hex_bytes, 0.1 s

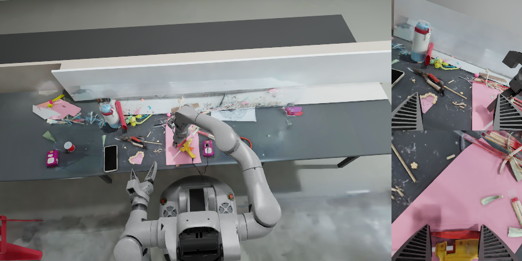R -121 1321 629, -11 99 12, 69 -1 72, 81. L -292 1177 418, -8 36 93, 93 -30 19, 119. Camera 1358, -2 88 47, 100 2 0

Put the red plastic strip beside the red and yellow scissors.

80E7FC7AF8008008005A980080080080080080002D
